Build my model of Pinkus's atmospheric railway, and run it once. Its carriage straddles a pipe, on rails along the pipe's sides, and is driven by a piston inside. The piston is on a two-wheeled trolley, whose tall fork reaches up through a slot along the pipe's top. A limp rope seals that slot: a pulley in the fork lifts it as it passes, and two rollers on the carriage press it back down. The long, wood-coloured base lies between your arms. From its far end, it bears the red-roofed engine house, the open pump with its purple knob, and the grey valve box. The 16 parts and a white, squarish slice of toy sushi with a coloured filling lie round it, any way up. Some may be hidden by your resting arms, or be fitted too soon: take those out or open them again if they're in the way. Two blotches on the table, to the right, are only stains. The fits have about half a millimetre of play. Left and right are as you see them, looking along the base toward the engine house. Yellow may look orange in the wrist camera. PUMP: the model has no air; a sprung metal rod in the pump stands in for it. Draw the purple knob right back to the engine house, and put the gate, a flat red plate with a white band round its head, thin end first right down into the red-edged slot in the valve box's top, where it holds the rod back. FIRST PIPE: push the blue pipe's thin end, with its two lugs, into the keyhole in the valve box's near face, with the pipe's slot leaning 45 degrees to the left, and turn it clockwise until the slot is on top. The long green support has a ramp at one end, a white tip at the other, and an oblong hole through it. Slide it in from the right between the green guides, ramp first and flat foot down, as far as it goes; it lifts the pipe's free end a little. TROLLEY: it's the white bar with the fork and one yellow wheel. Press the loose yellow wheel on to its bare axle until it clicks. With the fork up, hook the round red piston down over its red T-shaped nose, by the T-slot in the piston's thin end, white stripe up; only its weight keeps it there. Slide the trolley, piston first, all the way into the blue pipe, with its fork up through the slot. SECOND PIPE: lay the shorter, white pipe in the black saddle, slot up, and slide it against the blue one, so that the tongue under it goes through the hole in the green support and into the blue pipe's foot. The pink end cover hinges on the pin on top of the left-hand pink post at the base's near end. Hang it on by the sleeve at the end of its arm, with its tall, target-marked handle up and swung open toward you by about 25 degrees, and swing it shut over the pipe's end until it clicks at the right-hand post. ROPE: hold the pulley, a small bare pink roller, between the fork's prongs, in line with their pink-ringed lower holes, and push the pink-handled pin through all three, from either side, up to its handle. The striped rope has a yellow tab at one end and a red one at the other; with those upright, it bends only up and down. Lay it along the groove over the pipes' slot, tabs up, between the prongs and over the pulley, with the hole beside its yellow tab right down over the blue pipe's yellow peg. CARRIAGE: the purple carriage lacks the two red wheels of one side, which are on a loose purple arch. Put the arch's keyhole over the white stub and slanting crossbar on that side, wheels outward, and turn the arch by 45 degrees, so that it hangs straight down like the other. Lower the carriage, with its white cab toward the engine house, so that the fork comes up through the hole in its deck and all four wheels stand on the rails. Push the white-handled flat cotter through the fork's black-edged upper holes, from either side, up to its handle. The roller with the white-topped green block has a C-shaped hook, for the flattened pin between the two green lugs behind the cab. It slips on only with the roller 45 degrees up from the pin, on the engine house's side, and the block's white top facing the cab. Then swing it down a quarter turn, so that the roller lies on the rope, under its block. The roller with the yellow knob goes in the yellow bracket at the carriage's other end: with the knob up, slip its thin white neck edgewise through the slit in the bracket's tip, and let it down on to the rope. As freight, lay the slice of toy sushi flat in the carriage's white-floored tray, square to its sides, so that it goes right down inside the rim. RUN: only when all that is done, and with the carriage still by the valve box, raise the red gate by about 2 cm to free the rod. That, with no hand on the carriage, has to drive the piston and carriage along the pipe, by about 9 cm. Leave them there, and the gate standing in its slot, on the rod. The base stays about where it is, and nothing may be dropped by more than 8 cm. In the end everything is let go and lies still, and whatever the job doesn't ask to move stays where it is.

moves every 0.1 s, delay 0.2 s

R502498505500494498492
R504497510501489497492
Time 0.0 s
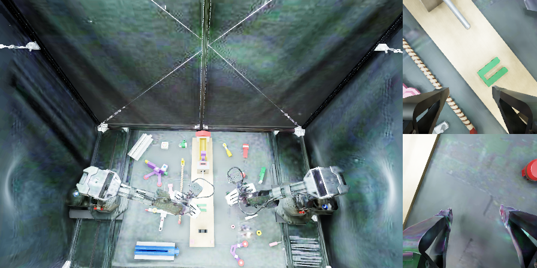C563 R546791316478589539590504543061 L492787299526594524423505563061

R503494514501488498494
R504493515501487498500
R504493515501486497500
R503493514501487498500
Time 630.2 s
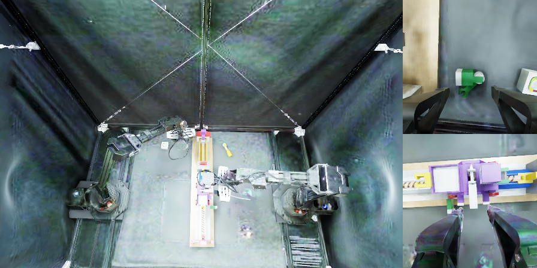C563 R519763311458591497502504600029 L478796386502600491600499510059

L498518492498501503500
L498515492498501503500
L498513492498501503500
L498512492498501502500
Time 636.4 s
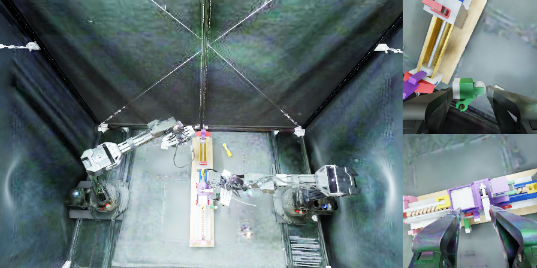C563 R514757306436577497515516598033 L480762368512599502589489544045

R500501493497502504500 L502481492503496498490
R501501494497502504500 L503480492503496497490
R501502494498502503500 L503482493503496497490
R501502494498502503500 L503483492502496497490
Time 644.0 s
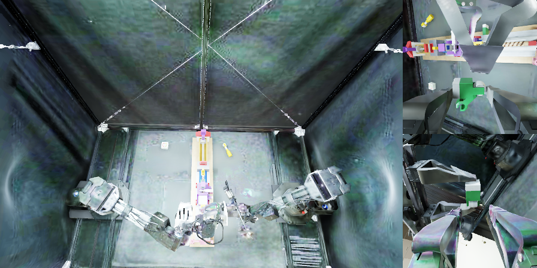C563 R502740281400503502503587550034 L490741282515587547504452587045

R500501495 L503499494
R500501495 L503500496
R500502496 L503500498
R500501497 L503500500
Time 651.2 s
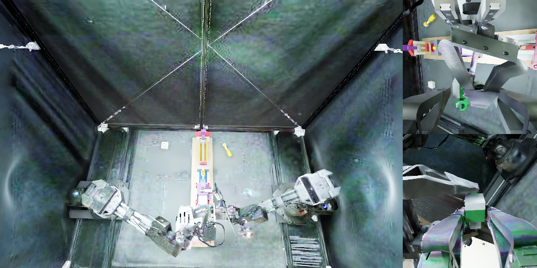C563 R491740279400504502505586550022 L491740280515586549500450587056

L494470480
L495478485
L498490493
L500498498
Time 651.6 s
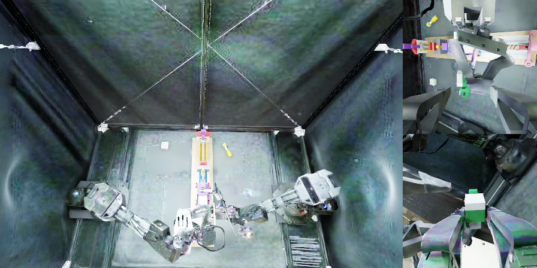C563 R491740279400504502505586550022 L490733275515586549499450587056

hold
hold
hold
R502500506507499497490
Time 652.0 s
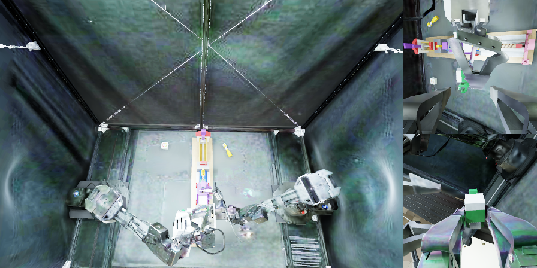C563 R491740279400504502505586550022 L489731274515586549500450587056

R503501512514498493490
R503502510512498494490
R504504511513498493490
R504505511517496492490
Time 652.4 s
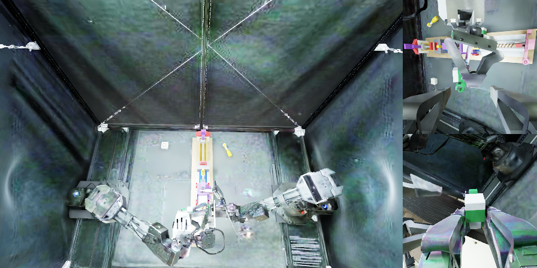C563 R491739281400508502507581558022 L489731274515586549500450587056

R504505509513497493490
R504506511513497493490
R505505512516496492490
R504504509512497493490
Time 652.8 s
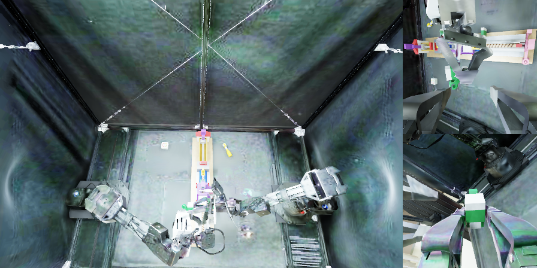C563 R492739285401514501511570571022 L489731274515586549500450587056

R503504511513497493490
R503503511515496492490
R502501509511497494490
R502501511512496494490
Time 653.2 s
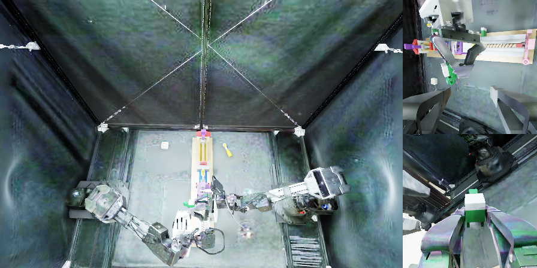C563 R494740289403523500513556582022 L489731274515586549500450587056

R503501512515495493490
R503502515518494491490
R503501517518494491490
R504502516518493491490
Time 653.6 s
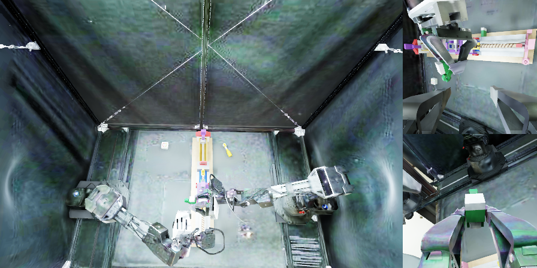C563 R495740293405531499512539591022 L489731274515586549500450587056

R504502516517493490490
R504501516518492490490
R504502515518492490490
R504502515518492490490
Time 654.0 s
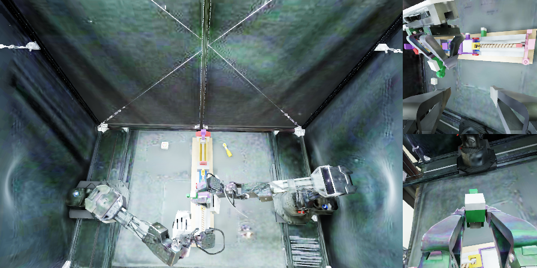C563 R496741299409541499506516599022 L489731274515586549500450587056

R504501516518491490490
R504501517517491490490
R504501517516491490490
R503501515515490490490
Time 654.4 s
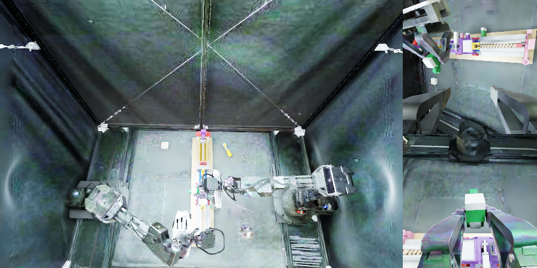C563 R498741304415552500495492600022 L489731274515586549500450587056

R503502516515490489490
R503504516514490488490
R503508516514489487490
R503508515513489487490
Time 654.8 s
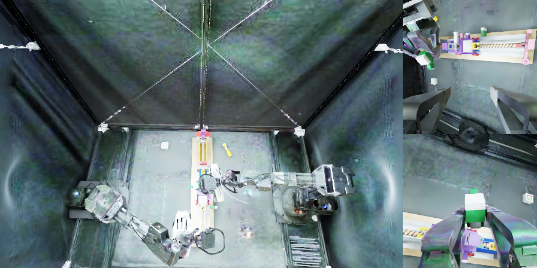C563 R500740310421562501480473594022 L489731274515586549500450587056

R504510515512489487490
R504510515512488487490
R503512515511488486490
R503512514510488486490
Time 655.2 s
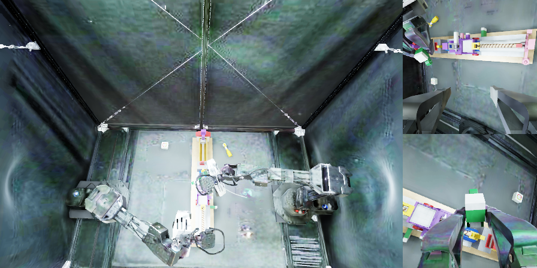C563 R501742315431572502462461584022 L489731274515586549500450587056

R503513513510487485490
R503514512509487485490
R503515511508486485490
R504516511507486485490
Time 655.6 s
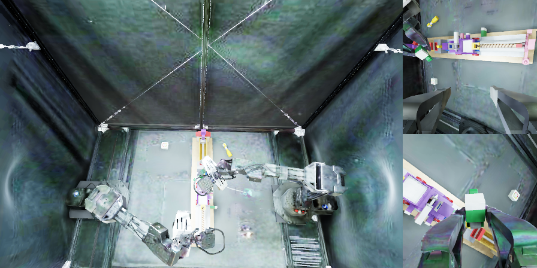C563 R503744320443582502442457569022 L489731274515586549500450587056

R504515511506486485490
R503516510506486485490
R503516509505486485490
R502512505502491489490
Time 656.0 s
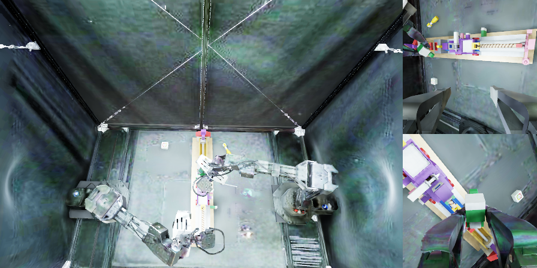C563 R504748324457590502424462552022 L489731274515586549500450587056

R503511505502492490490
R502511506502490490490
R503511505502490490490
R503511505501491490490
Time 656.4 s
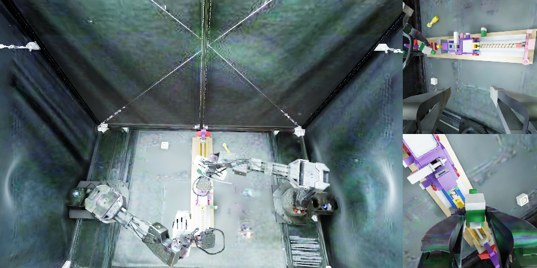C563 R505751327468595502413470538022 L489731274515586549500450587056

R503511504501492491490
R502510504501492491490
R502509503500493492490
R502508504500494493490
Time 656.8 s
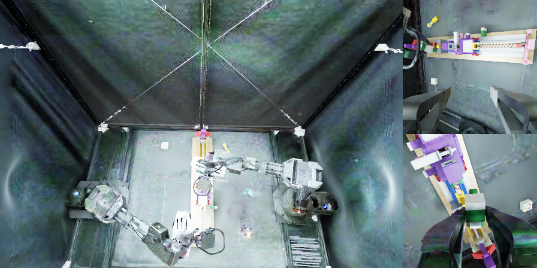C563 R506754329477597502406478526022 L489731274515586549500450587056

R502508503500495493490
R503508502500495493490
R502508502499494493490
R503508502499494493490
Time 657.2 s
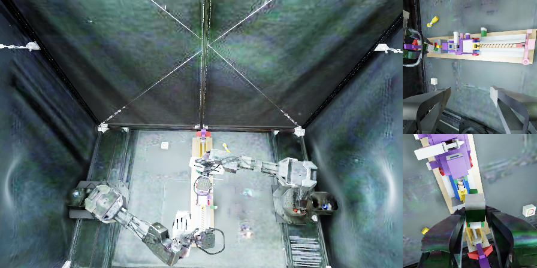C563 R506756330484599502403484518022 L489731274515586549500450587056

R502507502499496494490
R503507502499496494490
R502506502499495494490
R503507503499495494490
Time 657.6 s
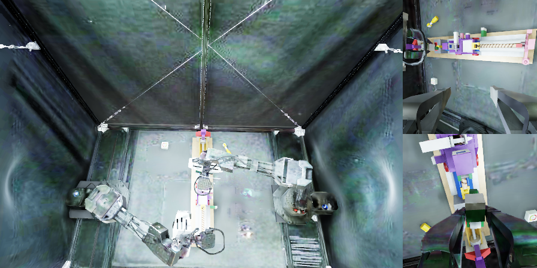C563 R506758331490600501401490511022 L489731274515586549500450587056

R503507503499495494490
R503507503500494493490
R503506502500495493490
R502505501499497496490
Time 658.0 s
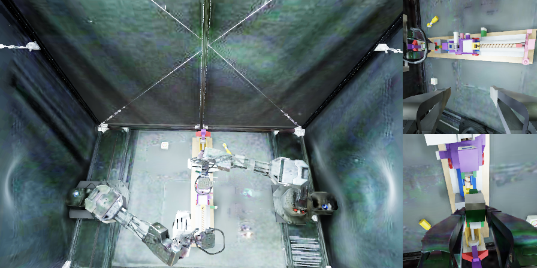C563 R507759332496600501400496505022 L489731274515586549500450587056

R502504499499499497490
R502503499
R502503499
R502503498
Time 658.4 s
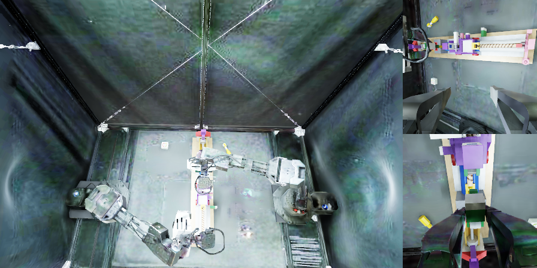C563 R507760333499600501400499501022 L489731274515586549500450587056

R501502498
hold
hold
hold
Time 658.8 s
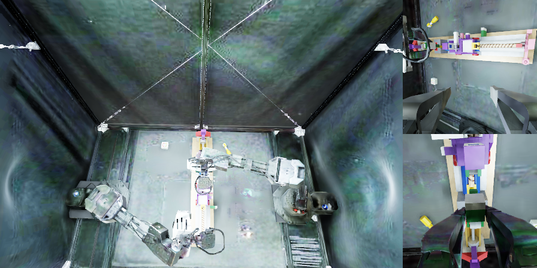C563 R507760333500600501400500501022 L489731274515586549500450587056

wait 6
R500501499
R499504497
R499504497
R500506496499500500490
R500507495
R501507494500499500490
R501508494
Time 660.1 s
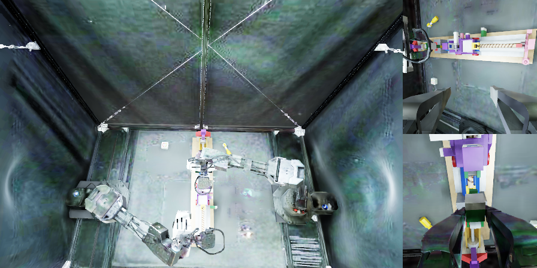C563 R507761332500600500400500501022 L489731274515586549500450587056

R501508494
R501506495
R501505496
R502504497
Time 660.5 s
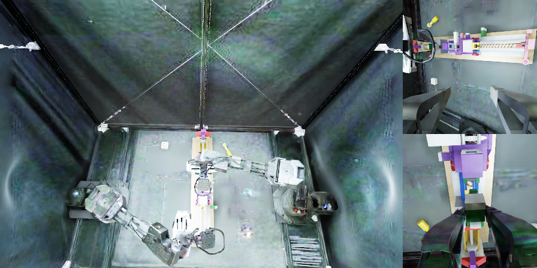C563 R506763331499600500400499500022 L489731274515586549500450587056

R502503497
R503503499
R503504498
R502502499
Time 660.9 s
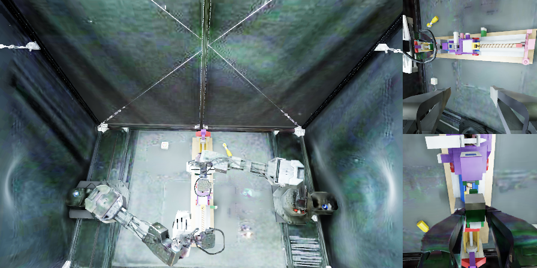C563 R506763330499600500400499500022 L489731274515586549500450587056

hold
hold
hold
hold
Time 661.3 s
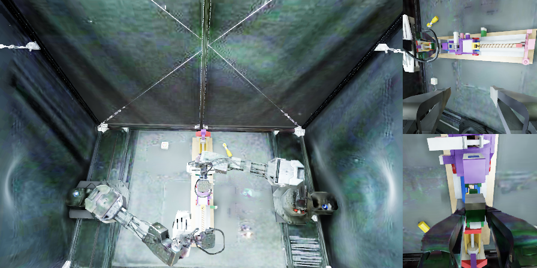C563 R507764330500600500400500500022 L489731274515586549500450587056

R499498500
R499498500500499501490
R499499499
R499498500
R500498499
R500498499
R500498499
R500498499
R500498500
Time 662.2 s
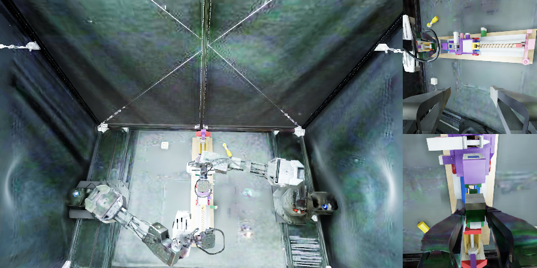C563 R507764330500600500400500500022 L489731274515586549500450587056

hold
hold
hold
hold
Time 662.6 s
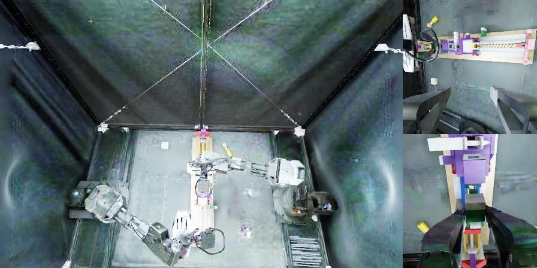C563 R507764330500600500400500500022 L489731274515586549500450587056

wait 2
R500501500
R500501499
R500501499
R500502498
R500502497
R500502497
R499501498
R500501498
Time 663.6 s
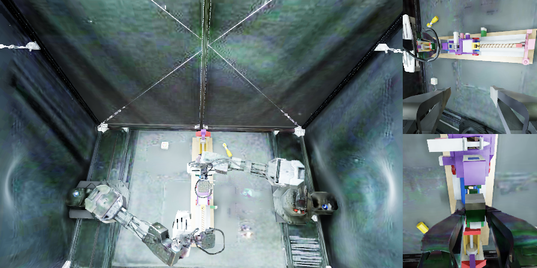C563 R507764330499600500400499499022 L489731274515586549500450587056

hold
hold
hold
R501501500
R501501500
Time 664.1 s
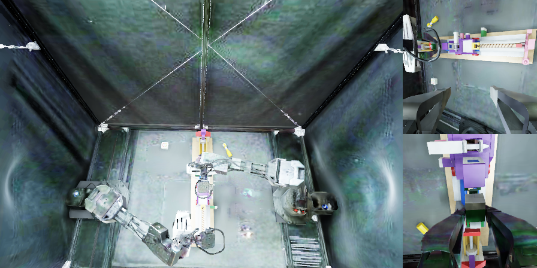C563 R507765329499600500400499499022 L489731274515586549500450587056

R501500500
R501500499
hold
hold
hold
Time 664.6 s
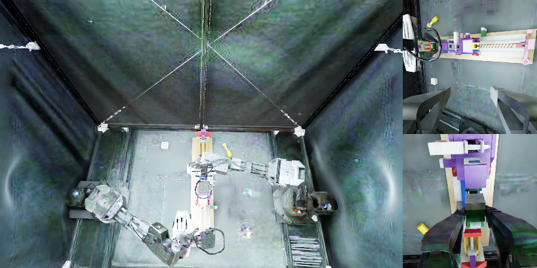C563 R507765329500600500400500499022 L489731274515586549500450587056

R500501499
R499500500
R499501499
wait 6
R500502499
R500503498
R500504497
R501505497
R501505496
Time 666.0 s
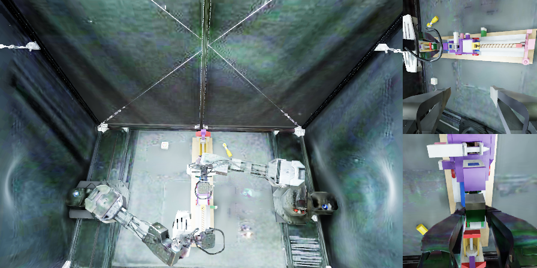C563 R506765328499600500400499499022 L489731274515586549500450587056

R501506496
R501505496
R501505496499500499490
R502505498
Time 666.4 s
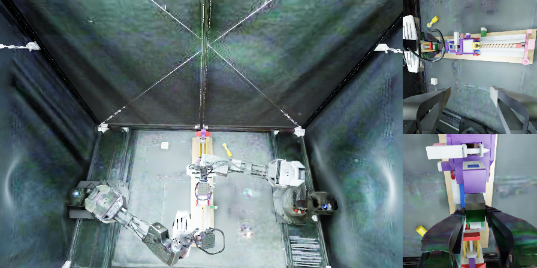C563 R506766327499600500400499500022 L489731274515586549500450587056

R502504498
R502504498
R502503498
R501503499
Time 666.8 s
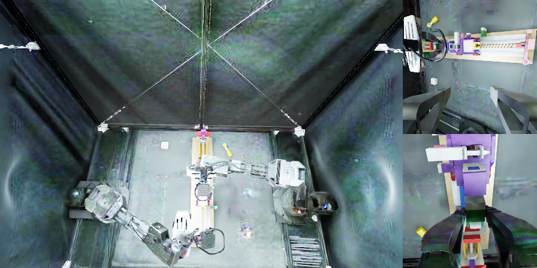C563 R506767327499600500400499500022 L489731274515586549500450587056

R501503499
R501502499
R501502500
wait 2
R500503499
R500504498
R500504497
R500503497
R500502499
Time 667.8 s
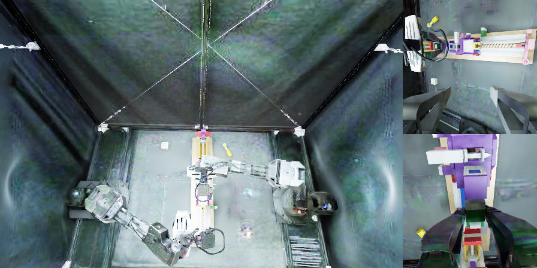C563 R507767326499600499400499500022 L489731274515586549500450587056

hold
hold
hold
R500501500493500499490
R501501501486500499490
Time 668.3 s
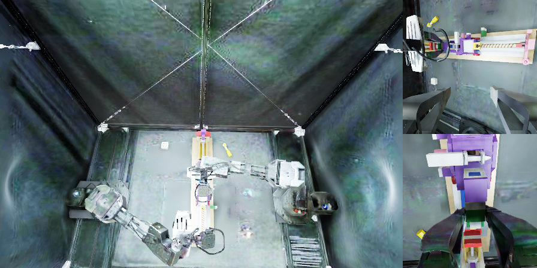C563 R507768326499600499400499500022 L489731274515586549500450587056

R500500505482501500490
R499497508481502501490
R499498507481502501490
R498498506481501501490
